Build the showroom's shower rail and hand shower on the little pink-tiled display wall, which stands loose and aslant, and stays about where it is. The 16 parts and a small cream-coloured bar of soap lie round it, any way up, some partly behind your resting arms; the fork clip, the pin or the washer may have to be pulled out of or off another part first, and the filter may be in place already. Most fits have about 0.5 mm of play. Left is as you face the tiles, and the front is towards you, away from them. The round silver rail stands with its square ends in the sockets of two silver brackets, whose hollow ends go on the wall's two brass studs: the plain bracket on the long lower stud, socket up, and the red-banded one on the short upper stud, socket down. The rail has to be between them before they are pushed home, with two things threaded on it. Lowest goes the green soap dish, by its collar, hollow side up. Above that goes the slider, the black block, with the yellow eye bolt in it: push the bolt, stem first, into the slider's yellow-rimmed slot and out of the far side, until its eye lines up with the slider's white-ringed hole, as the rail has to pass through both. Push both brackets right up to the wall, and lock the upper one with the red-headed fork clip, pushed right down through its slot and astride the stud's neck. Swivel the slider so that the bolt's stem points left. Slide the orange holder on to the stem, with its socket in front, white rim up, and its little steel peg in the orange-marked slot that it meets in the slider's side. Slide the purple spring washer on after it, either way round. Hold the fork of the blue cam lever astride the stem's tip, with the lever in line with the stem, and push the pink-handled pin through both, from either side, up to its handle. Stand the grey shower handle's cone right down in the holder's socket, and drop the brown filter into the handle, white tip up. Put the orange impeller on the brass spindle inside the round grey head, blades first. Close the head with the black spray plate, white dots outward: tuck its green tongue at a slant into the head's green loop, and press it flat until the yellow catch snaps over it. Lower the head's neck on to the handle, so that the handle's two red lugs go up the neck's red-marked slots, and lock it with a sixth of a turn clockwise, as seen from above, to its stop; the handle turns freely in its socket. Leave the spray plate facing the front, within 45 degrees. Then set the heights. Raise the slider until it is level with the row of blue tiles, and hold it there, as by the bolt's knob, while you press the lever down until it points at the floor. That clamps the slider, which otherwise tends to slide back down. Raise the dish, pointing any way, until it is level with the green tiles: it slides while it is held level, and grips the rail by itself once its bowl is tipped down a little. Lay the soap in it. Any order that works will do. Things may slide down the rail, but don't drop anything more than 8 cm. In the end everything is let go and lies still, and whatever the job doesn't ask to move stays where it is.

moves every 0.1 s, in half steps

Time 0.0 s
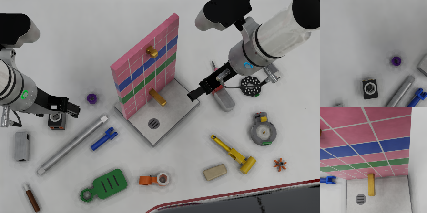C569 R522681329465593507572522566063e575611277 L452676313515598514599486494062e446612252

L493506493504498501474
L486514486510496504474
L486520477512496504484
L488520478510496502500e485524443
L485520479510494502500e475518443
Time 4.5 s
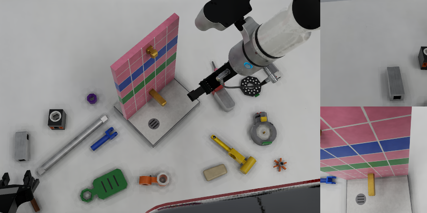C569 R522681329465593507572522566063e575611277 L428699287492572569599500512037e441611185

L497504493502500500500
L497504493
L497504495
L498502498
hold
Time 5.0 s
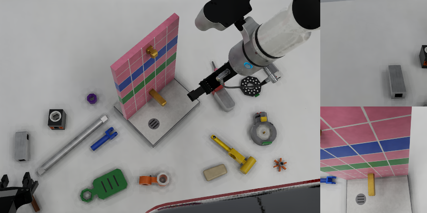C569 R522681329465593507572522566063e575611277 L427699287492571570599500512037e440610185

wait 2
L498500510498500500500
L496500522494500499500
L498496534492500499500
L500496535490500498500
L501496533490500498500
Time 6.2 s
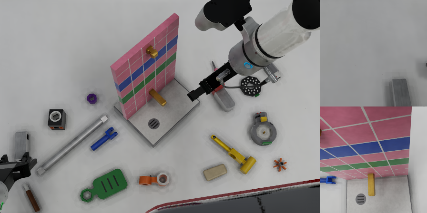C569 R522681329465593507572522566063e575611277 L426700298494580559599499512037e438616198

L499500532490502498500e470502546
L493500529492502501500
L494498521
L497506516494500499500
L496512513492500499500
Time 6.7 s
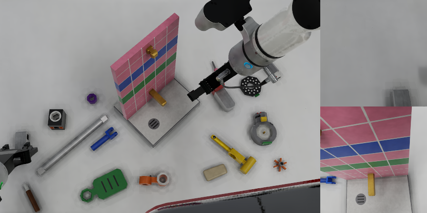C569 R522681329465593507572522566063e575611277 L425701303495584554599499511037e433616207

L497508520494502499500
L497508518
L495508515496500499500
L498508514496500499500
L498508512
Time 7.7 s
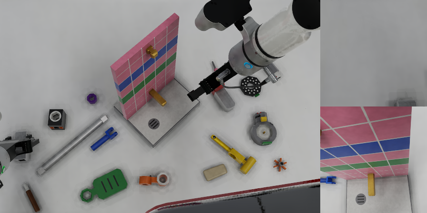C569 R522681329465593507572522566063e575611277 L424705309496587550600500510037e431617216

L501504506
L501506504
L503504505
L503504505
L501504504e491496505
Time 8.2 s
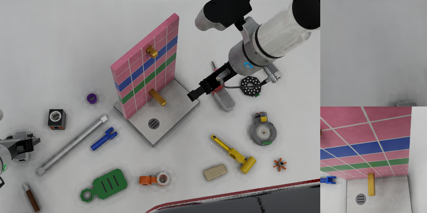C569 R522681329465593507572522566063e575611277 L424706309496587550599499510037e431617218

L501504504e491496505
L495504503
L497504504
L499504504
L499504504
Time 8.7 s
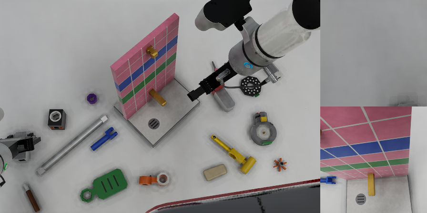C569 R522681329465593507572522566063e575611277 L424707310496587550599499510037e431616219

L502504502
L502504502
L503506505
L504504503
L504502503
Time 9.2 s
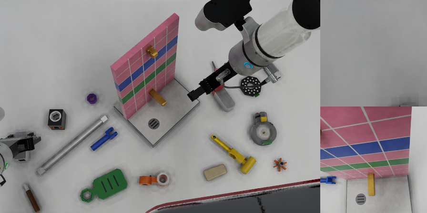C569 R522681329465593507572522566063e575611277 L424708311495587550599499510037e431616220

hold
hold
hold
L502500500500500500463
L502500500500500500463
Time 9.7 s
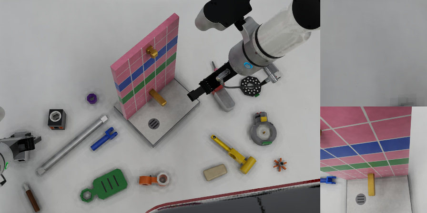C569 R522681329465593507572522566063e575611277 L424708311496587550600499510024e431616220

L502500500500500500476
L502500500500500500477
L502500500500500500477
hold
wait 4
R499486484491498507472 L500480498
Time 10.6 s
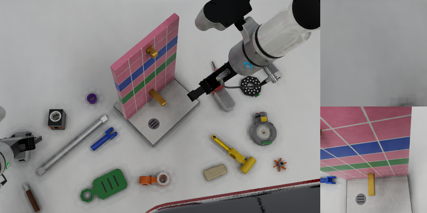C569 R522680328464593505571524566058e575611277 L425708311496587550600499510024e431616220

R496472465484496513472 L500458498
R498466461479496515482 L498454500502502498490
R497466459479494515500 L496464497502504498490
R499476471484496510500e524486516 L505474495504508499490
R499484480489498506500e522488512 L513476496507512497490
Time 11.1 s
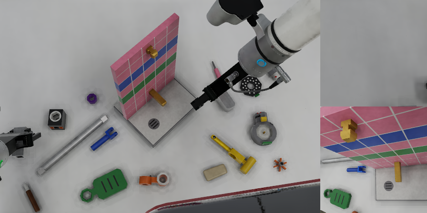C569 R520673319453588489565542564036e578609279 L427699310500586552600497505024e428615216

R504486488493498505500 L515478494507512497490
R502486486491498507500 L512476498507512497490
R501486484491498507500 L514478498507514497490
R500486486493498505500 L514480498507512497490
R500488486493498505500 L517482497507510497490
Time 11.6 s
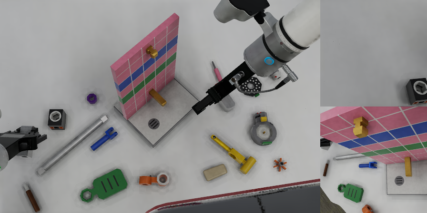C569 R520670315449584482561550562036e580607281 L433694310510583556600494493024e424612212

R500488486491498505500 L519482497507512497490
R500488486491498505500 L519484497507512497490
R498486486493498505500 L519482497509510497490
R500488488493498505500 L514486498507508497490
R500490488493498505500e513494504 L514488498507508497490
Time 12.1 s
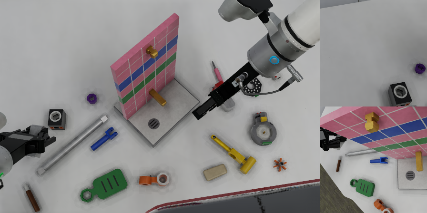C569 R520667311446580475557557559036e581606282 L439690309518579559598491482024e421609209

R500490488493500505500e513494504 L518488499507508497490
R500488490493500505500 L523488496507510497490
R502490488493498503500 L523486498507510497490
R500488488493498503500 L521486497507508497490
R500488488493498505500 L521486497509510497490
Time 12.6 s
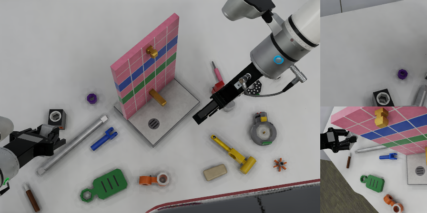C569 R519664308443577470554562556036e582605283 L446687308526575561595490472024e420608207

R501492492 L512492498506506499490
R501492492495500503500 L510492500504504499490e503502492
R500490490495498503500 L518490499506506499490
R500490488493498505500 L527488498507508497490
R498490488493498505500 L527490496507508497490
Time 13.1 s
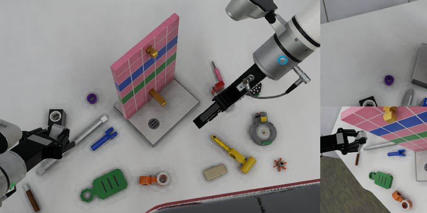C569 R519662305441573465551567554036e582605283 L452685307531571563593490465024e420608205

R500490488493498503500 L525490498507508497490
R500488488493498503500 L523490498507508497490
R499490492493500505500 L518492499507506497490
R501494496 L519494497506506499490
L521494497506506499490
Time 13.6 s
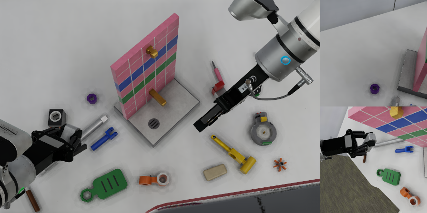C569 R519660303439570462549571551036e582604284 L458683307538567564590491457024e420607204

L525492498509506497490
L527490498509506497490
L525494496505506497490
L525492498507506497490
L527492498507506497490
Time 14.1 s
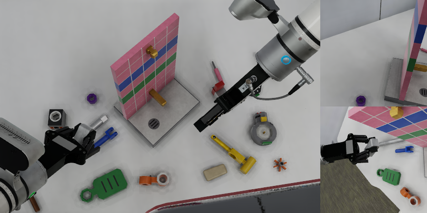C569 R519660303439569462549571551036e582604284 L466681306544562566586492450024e421608203

L514496498
L514496498505504497490
L520494499509506497490
L525496498507504495490
L525494498507504497490
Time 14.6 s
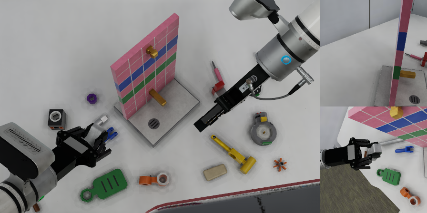C569 R519660303439569462549571551035e582604284 L472680305549557566583494445024e424610202

L525494496505506497490
L527494496507506497490
L525494498507506497490
L516496499
L516496501504502499490
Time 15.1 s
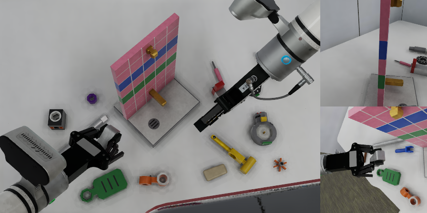C569 R519660303439569462549571551036e582604284 L478678304553553566580495440024e428612201

L522494500508506499490e526512492
L527494496509506497490
L525494496507504495490
L527494496507504495490
L525494498507504497490
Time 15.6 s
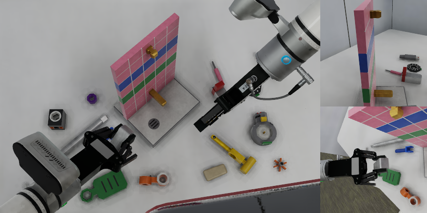C569 R519660303439569462549571551035e582604284 L486676304558547567576499435024e434615200

L527494498507506497490
L516496499504504499490
L516496499505504497490
L523494498509504497490
L527494498507504497490
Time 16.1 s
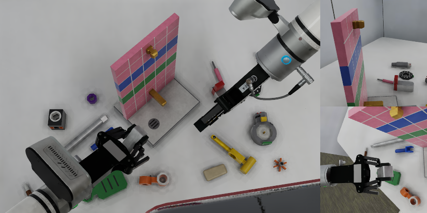C569 R519660303439569462549571551036e582604284 L492675303563541566572502431024e437617201

L527494498507504497490
L527494498509506497490
L525492498507506497490
L521494497507504497490e501502506
L516496499506504499490
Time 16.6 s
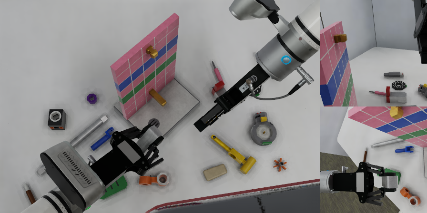C569 R519660303439569462549571551035e582604284 L499673302567536565568505427024e441618201

L512498498504502499490
L512496500504502499490
L514496498505502497490
L512496500504502499490
L510496500504502499490e493500507
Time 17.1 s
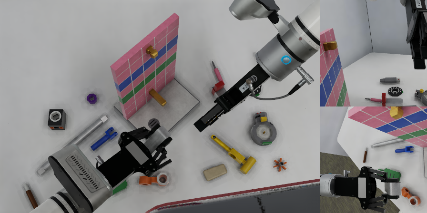C569 R519660303439569462549571551036e582604284 L503672302569532565566508425024e442619202

L510496500e489498506
L504500501502502498490
L502500500
L506498501502502498490
L508498499
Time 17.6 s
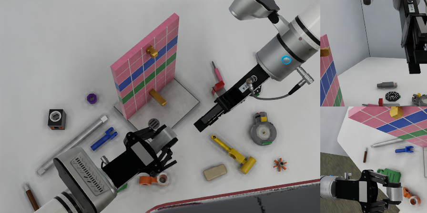C569 R519660303439569462549571551035e582604284 L505671301571529564564509424024e441619203

L506498501502500500490
L504498501502500500490e489498504
L504500501e487498506
L498502500502500500490
L498502500
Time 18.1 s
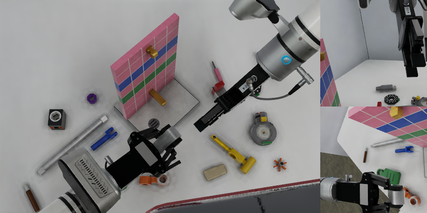C569 R519660303439569462549571551035e582604284 L507670301572528564564510424024e441619204

L500500500502500500490
L502500500
L502500500500500498490e491498507
L502500500500502498490e487498508
L498502500
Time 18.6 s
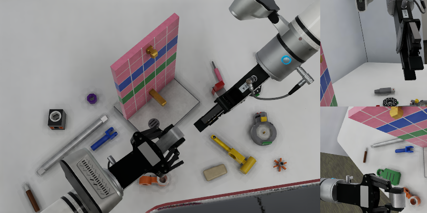C569 R519660303439569462549571551035e582604284 L508670301573526563563510423024e440619205

L500502500502500502490
L500500500
L502500500502500500490
hold
Le491498507
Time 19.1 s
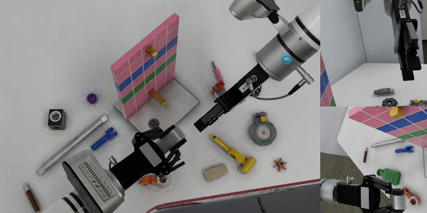C569 R519660303439569462549571551035e582604284 L509670301573526563563512423024e440619205

Le489498506
L496504501
L498502502
hold
hold
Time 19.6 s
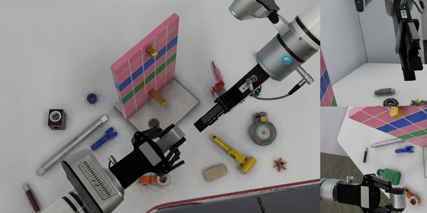C569 R519660303439569462549571551035e582604284 L509670301573526564563512423024e439618205

hold
hold
hold
R490506498
R480514499
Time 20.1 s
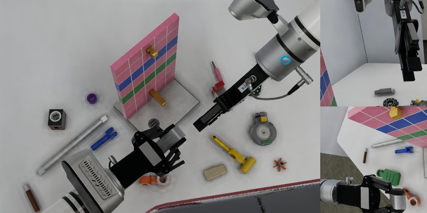C569 R518661303439570462549571551035e582604284 L509670301573526564563512423024e439618205

R472518495500498498500
R472518495
R474516496
R480514497
R483512495
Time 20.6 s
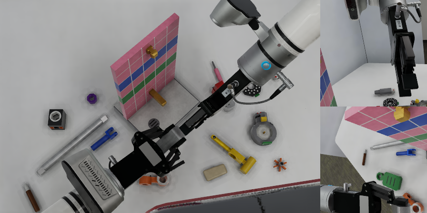C569 R513664302440570462549570551035e578604284 L509670301573526564563512423024e439618205

R483514493
R483514493
R485514493
R487512494
R487512494
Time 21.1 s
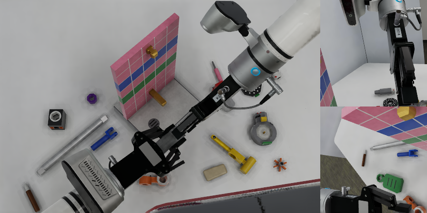C569 R510667301440570462549570551035e576605283 L509670301573526564563512423024e439618205

R489510494
R492506497
R493506495
R493508495
R493508495e506498503
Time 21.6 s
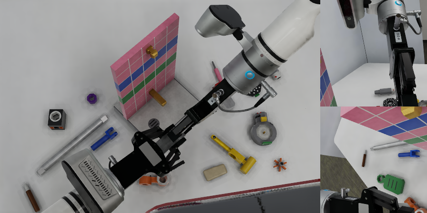C569 R508669300440570461549570551035e575605283 L509670301573526564563512423024e439618205

R493508495e508496503
R496506499
R498506500
R498506498
R497506495
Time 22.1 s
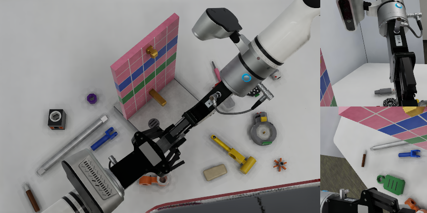C569 R507670300440570462549570551035e576605283 L509670301573526564563512423024e439618205

R495506495
R495506495
R495508495
R495508495
R495508495
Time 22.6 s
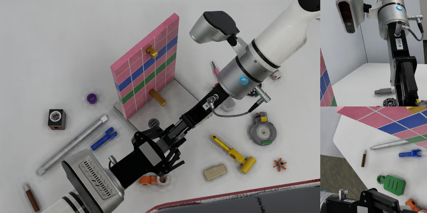C569 R506671299440570462549570551035e576605283 L509670301573526564563512423024e439618205

R495506495
R495506495
R495506495
R496504497e507496505
Re507494505
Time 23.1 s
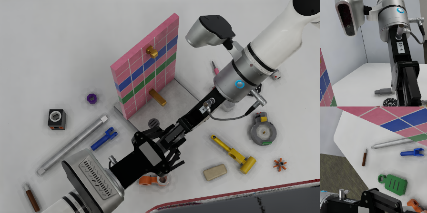C569 R505672298440570461549571551035e576605283 L509670301573526564563512423024e439618205

R501500504
hold
hold
hold
hold
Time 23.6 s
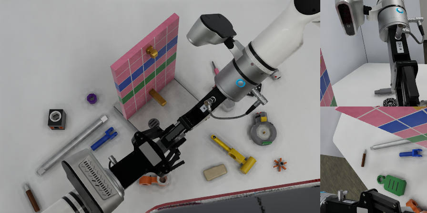C569 R505672299440570461549570551035e576605283 L509670301573526564563512423024e439618205

R500500500500500500465
R500500500500500500465
R500500500500500500477
R500500500500500500477
R500500500500500500477
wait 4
L500500500500500500514
L500500500500500500510
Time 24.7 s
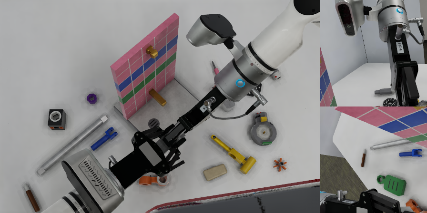C569 R505672299440570462549570551024e576605283 L509670301573526564563512423029e439618205

L500500500500500500508
hold
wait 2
L491496492
L483494483
L477492478
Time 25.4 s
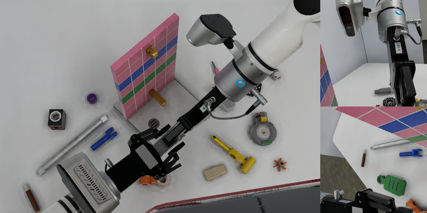C569 R505672299440570462549570551024e576605283 L507669299573526563563512423033e438618204

L482494485
L482494487
L478492484
L475492482
L480492485498502500500
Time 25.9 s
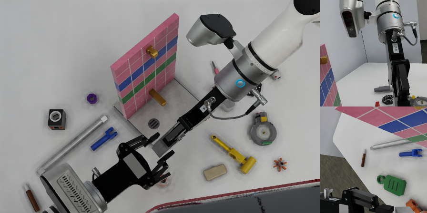C569 R505672299440570462549570551024e576605283 L502668295573526563563512423033e435615200

L478492486496504501500
L476492488495504503500
L474494487493504505500
L474494487493506507500
Re509494506 L472494487493506507500
